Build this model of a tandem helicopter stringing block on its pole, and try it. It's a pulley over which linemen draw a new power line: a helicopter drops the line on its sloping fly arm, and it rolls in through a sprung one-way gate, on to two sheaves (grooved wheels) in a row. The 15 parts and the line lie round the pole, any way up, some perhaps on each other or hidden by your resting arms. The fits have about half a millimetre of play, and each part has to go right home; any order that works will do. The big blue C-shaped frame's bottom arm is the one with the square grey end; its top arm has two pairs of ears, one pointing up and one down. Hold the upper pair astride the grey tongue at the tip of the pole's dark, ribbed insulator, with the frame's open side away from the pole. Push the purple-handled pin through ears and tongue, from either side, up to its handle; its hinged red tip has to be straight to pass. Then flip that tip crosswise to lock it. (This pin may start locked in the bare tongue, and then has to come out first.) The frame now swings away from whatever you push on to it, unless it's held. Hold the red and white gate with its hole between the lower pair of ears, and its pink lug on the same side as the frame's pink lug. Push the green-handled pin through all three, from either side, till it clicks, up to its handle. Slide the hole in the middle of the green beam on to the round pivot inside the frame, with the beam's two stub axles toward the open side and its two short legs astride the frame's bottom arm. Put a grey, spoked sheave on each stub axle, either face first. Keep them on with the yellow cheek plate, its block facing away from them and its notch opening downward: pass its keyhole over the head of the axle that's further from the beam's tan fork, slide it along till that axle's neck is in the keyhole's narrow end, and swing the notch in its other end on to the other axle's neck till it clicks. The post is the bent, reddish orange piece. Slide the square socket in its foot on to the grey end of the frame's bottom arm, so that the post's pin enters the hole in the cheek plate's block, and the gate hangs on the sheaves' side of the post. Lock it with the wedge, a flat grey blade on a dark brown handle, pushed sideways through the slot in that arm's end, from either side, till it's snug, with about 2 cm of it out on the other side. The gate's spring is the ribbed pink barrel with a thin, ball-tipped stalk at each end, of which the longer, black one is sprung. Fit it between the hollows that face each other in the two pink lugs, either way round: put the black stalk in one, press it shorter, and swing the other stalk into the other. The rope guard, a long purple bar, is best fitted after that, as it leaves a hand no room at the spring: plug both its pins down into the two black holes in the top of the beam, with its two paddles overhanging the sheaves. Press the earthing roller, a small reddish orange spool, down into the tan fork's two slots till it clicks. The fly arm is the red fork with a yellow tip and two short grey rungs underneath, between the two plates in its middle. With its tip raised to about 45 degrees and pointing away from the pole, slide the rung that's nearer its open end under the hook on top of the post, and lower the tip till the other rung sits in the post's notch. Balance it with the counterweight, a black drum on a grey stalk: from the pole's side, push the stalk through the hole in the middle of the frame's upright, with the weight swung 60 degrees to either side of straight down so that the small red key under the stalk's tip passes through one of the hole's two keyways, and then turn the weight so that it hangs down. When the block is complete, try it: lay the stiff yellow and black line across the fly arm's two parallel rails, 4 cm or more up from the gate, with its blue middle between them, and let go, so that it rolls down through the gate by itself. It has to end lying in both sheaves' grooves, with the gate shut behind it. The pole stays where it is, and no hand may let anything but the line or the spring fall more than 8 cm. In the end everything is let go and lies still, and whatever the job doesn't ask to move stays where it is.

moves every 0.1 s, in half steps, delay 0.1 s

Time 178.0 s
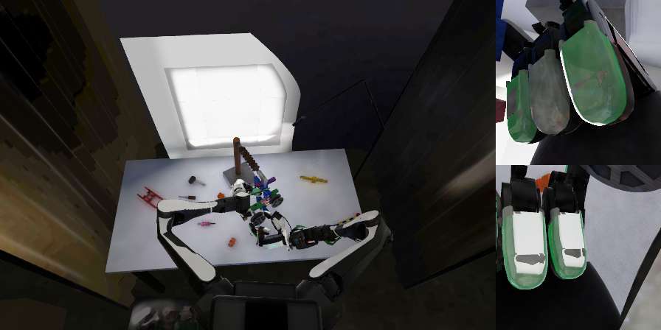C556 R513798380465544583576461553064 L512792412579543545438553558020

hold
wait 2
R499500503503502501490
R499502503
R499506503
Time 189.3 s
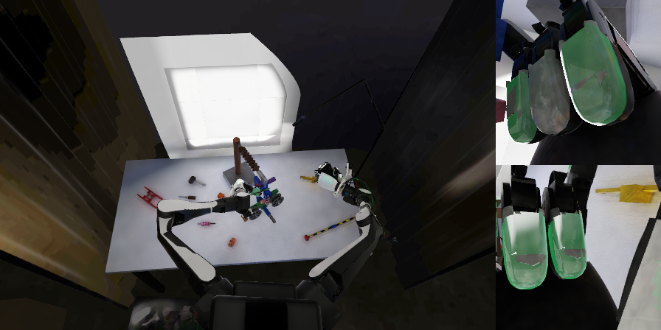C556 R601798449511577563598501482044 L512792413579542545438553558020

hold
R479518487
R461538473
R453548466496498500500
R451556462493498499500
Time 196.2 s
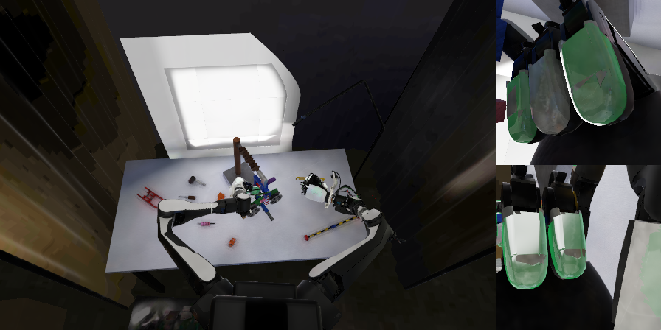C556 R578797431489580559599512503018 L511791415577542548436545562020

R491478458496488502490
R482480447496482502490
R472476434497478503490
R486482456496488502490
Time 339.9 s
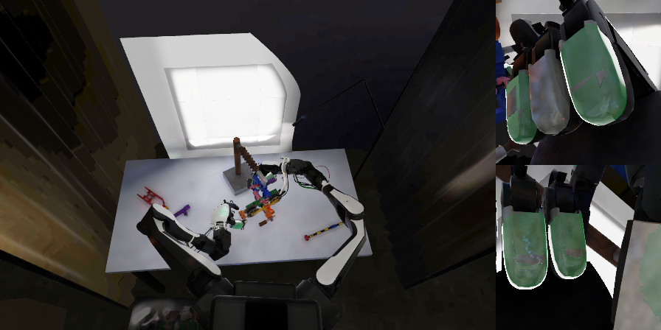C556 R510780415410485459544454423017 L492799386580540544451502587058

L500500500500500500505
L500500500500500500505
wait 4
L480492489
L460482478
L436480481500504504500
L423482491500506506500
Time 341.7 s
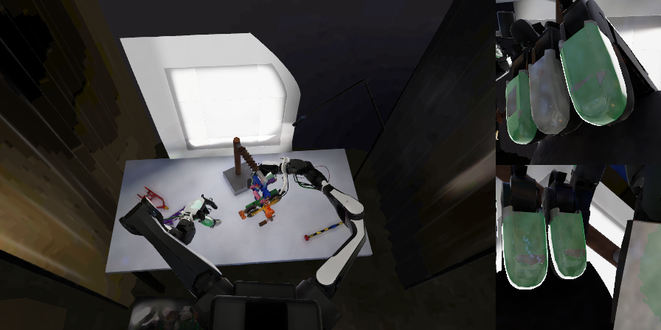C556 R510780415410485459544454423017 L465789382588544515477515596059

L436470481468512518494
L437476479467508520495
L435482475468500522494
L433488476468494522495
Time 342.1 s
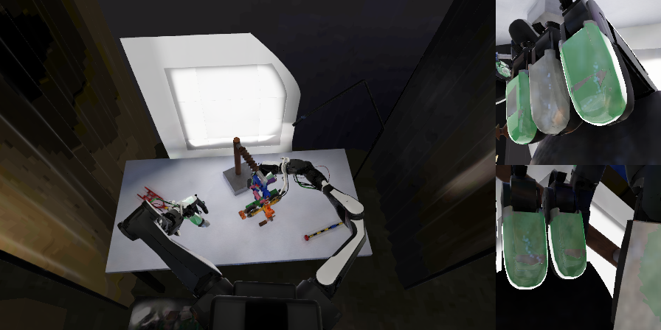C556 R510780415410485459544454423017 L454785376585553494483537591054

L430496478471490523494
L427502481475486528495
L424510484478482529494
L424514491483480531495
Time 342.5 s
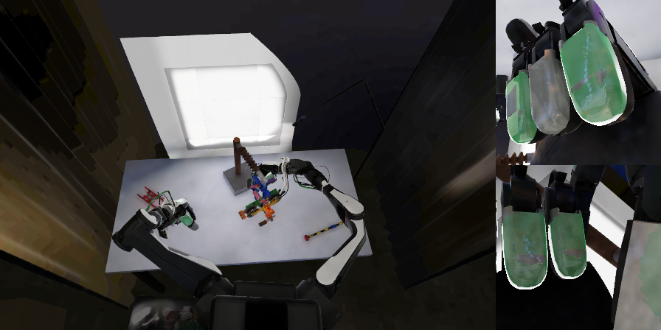C556 R510780415410485459544454423017 L442785370577563488470552580048

L424522495487480531494
L426526499490478533495
L456518503495486519500
L459520506499488518500
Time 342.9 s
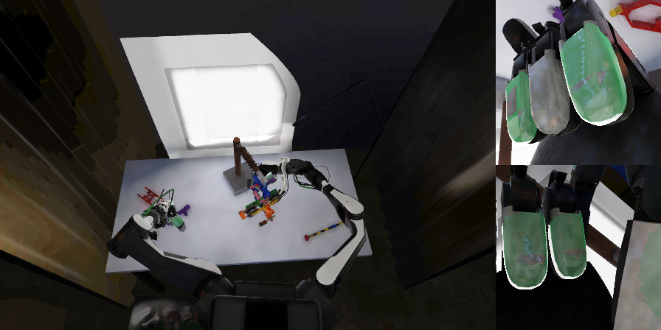C556 R510780415410485459544454423017 L428788369563577491449550570043

L446528510502486525500
L449524508501492523500
L449526508502498525500
L443532515505494528500
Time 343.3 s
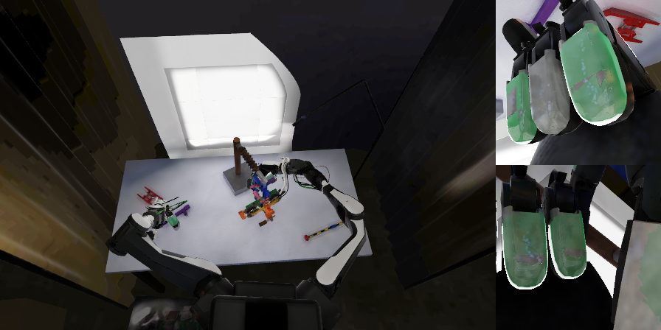C556 R510780415410485459544454423017 L419792372553585498437541566043

L453528511505496526500
L455532512506500526500
L450536521510500528500
L457532512506504524500
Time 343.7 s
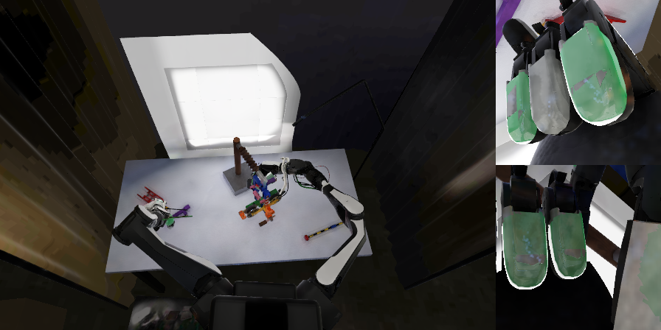C556 R510780415410485459544454423017 L409797376537593505429525566043

L462540507509506520500
L455546502508512525500
L462544497505512522500
L473540487502510514500
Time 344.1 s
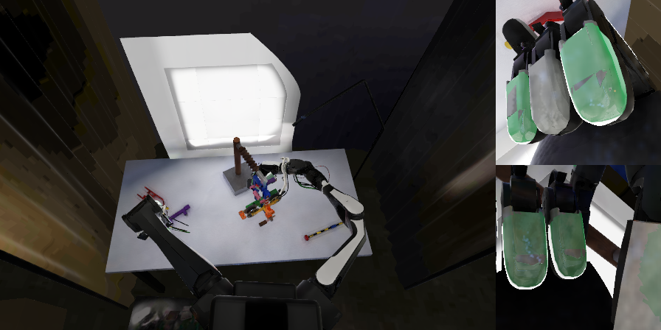C556 R510780415410485459544454423017 L401804379522597511429508570043

L476534484501510508500
L477530481499510507500
L480524483497508508500
L484518487500506506500
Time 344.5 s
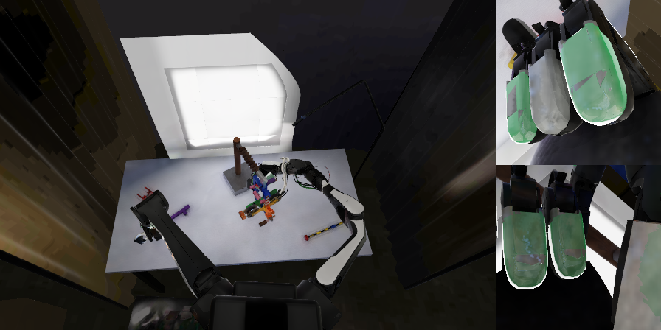C556 R510780415410485459544454423017 L397809376517598511434504575043

L487516490502504504500
L489514489500504504500
L490514491499504503500
L490514491499504503500
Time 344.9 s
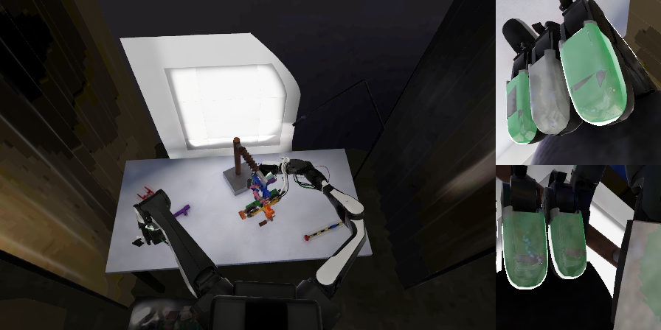C556 R510780415410485458544454423017 L395812375515598511436501577043

L490512491500504504500
L494508496
L497504499
hold
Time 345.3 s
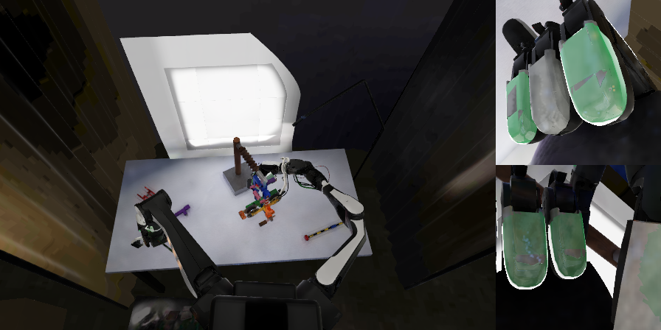C556 R510780415410485458544454423017 L394814374513599510438500578043

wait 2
L511506526
L524510553
L531510558504500494500
L530524555504500494500
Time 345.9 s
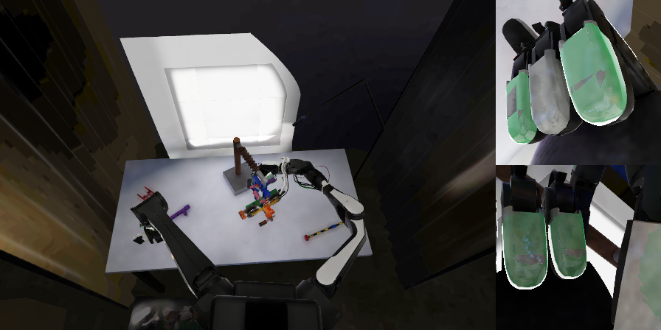C556 R510780415410485458544454423017 L395815379512599509438500579043

L526538547
L525532533
L517532515
L507534506
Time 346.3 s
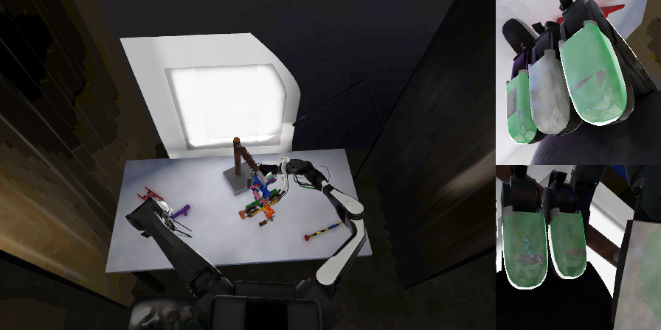C556 R510780415410485458544454423017 L400820387513599510438500579043

L503526503500500500485
L504518498500500500485
L500508500500500500483
L502508499500500500489
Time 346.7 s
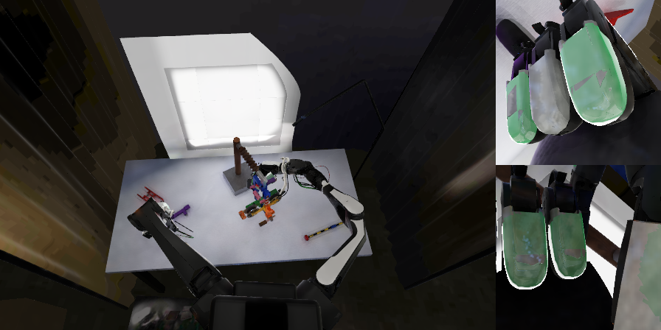C556 R510780415410485458544454423017 L400823387513599511438500579029

L502506499500500500483
L500508500500500500487
L501506502500500500485
L501506502500500500487
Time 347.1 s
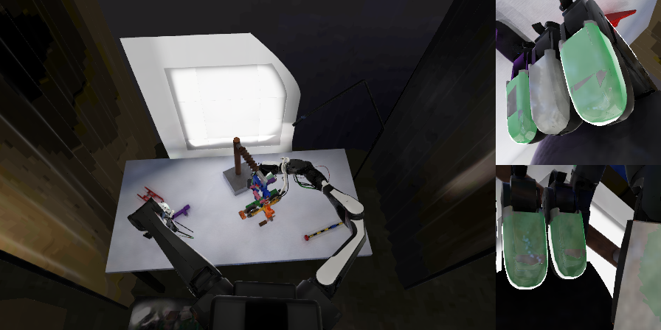C556 R510780415410485458544454423017 L400824387514599510438500579016

L499504503500500500487
L498506501500500500487
L499506503
L501504502
L501504502
L501488502
L500472500
L500462500
L499454503
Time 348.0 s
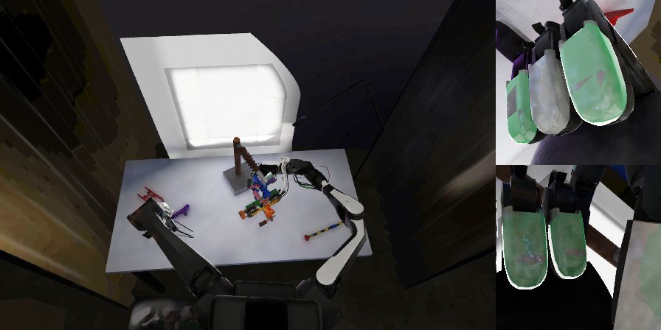C556 R510780415410485458544454423017 L400822387513599510439501579016

L499470503
L500486500
L502496499
hold
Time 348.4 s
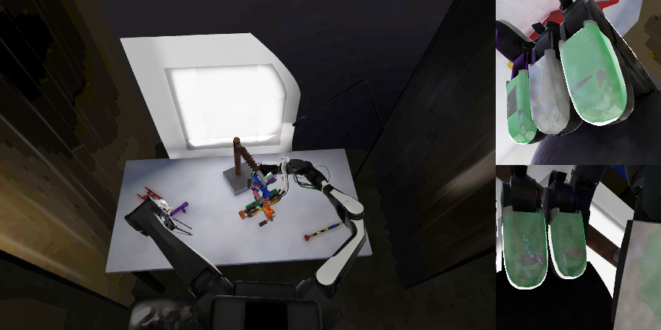C556 R510780415410485458544454423017 L399817387513599511438500579016

hold
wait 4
R500500500500500500529 L505476507502502499490
R500500500500500500529 L510454513
R500500500500500500521 L520446533509508501490
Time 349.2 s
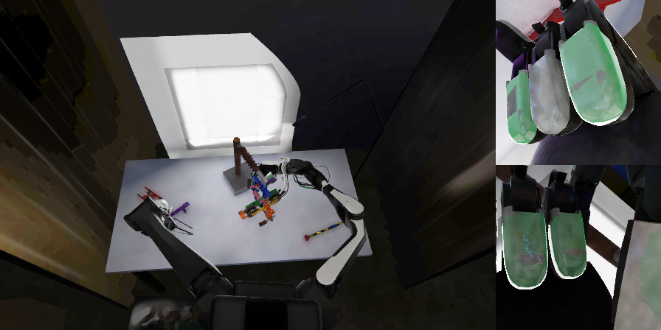C556 R510780416410484460543454422022 L401815387514599510439501579016

R501504491501496497514 L530448550515514500490
R502506488499496498509 L538456554516518502490
R501504493499496498507 L526470537511512500490
R500502494499498498505 L526468535512510502490
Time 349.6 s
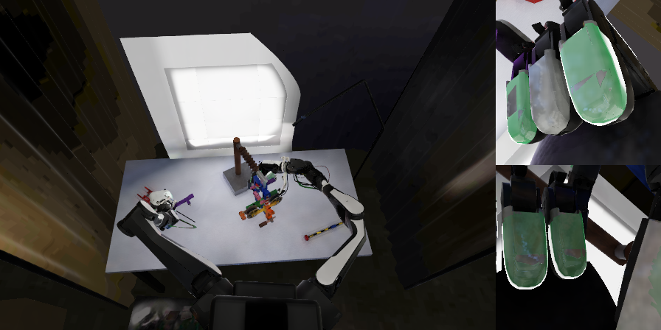C556 R510780416410484460543455422035 L406806396514598516447493585016

R498502496500500500505 L530460541513512505490
R502502499500500500505 L539454551519514503490
L527468534513508499490
R513502505 L522466532512508502490
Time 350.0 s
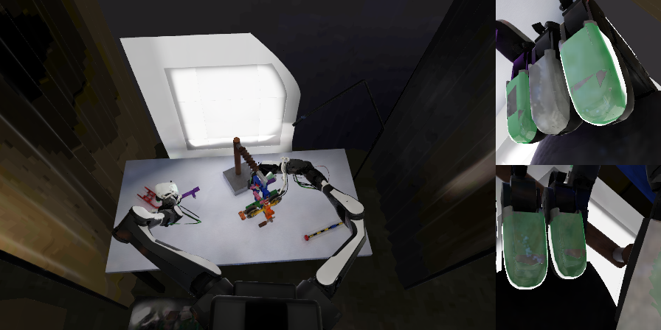C556 R509780415410484459543454422036 L412799404513596523455485588016

R524504511 L527456539515510505490
R533506516 L535446546520512507490
R525506513 L524462531514508503490
R540504512498502501500 L523462529516506502490
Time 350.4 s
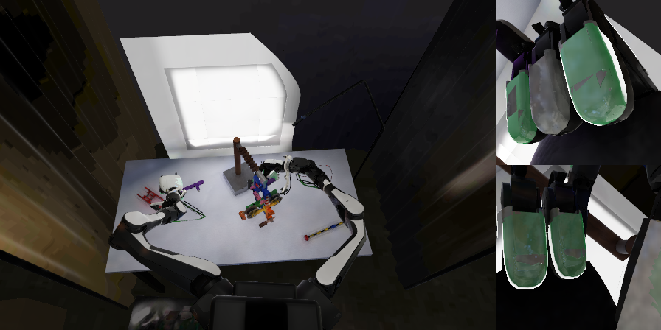C556 R513780417410484459543455422036 L417791411511594532462475589016

R556500513500502504500 L525452533518508507490
R571500518500506504500 L532442541521510509490
R557504517498508501500 L522460527514506503490
R559498510501508502500 L523460525517504504490
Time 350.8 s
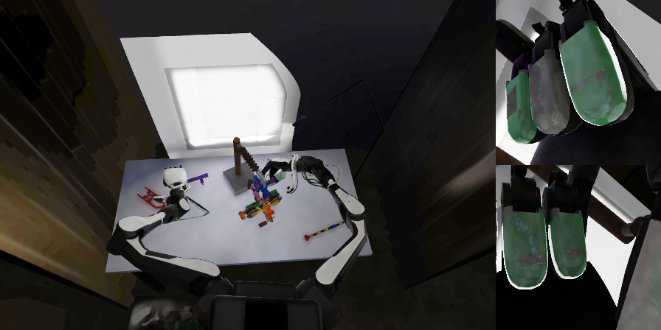C556 R522780419410482460544456421036 L422782417509591541469463588016

R564488503502508506500 L525450529519504509490
R572482500501510508500 L534440535523508508490
R560490503500510504500 L528460525514506503490
R562490502502510504500 L526460521513504505490
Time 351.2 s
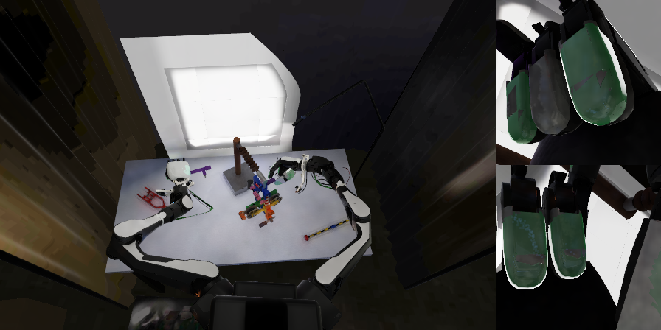C556 R532777421409478464542459419036 L425772422504585552474451583016

R567484500505510507500 L530450524518504507490
R573478498504510509500 L538438529524504510490
R561486500503510503500 L529460518515502505490
R561486500505510502500 L533460516515502505490
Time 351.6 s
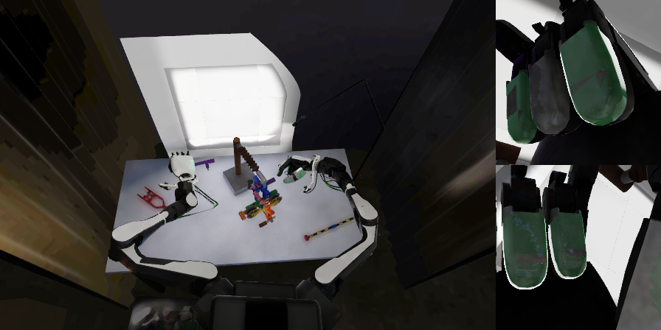C556 R542774421409474468540464416036 L430762427500579561479440577016

R565476501507512506500 L535448520519502509490
R572472500507512506500 L543438525524504510490
R558484499505510502500 L535460516515504505490
R558480499505510502500 L536462513513502505490
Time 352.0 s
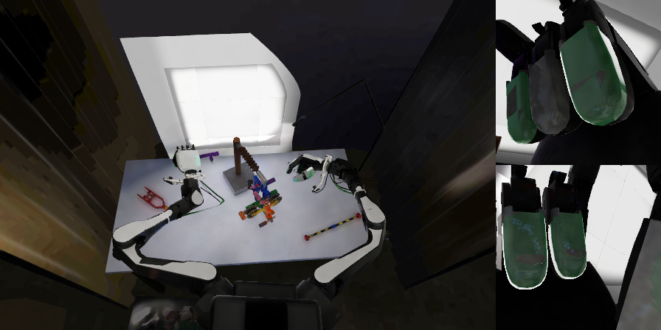C556 R552769421408472473536470412036 L435752430496571570484430570016

R562474498508510503500 L540450513517500510490
R568466495510512504500 L553440517522502510490
R553478497505510502500 L544462512513504505490
R568468495510512502500 L556454513516504508490
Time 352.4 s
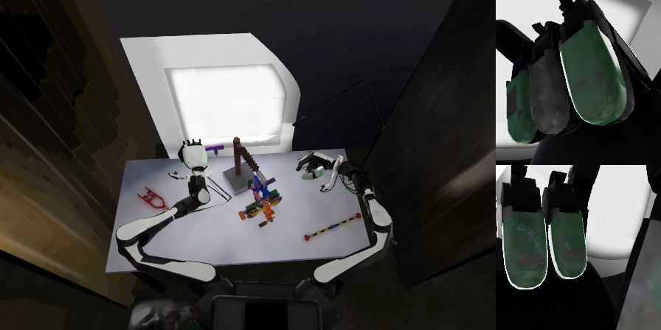C556 R561764421407470477531476408036 L442743433490562578490422562016

R585452495517516504500 L572434515524500516490
R601438492519520505500 L599426515529504516490
R611436490520522502500 L618436511524508516490
R577460492513516499500 L609454506519508514490
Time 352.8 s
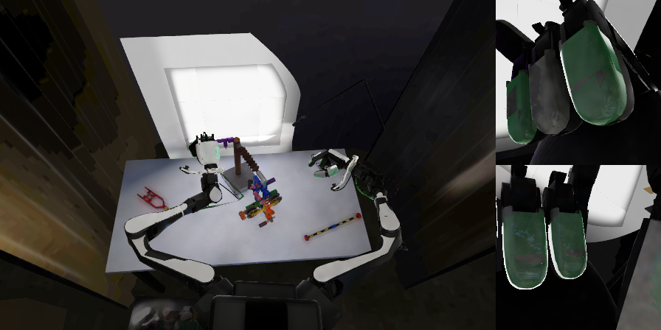C556 R574755421407468482523488403036 L455730434484548586500413549016

R537486491503508497500 L592468502515508509490
R510500493 L582476500513506510490
L556484500509504505490
L559490497507504506490
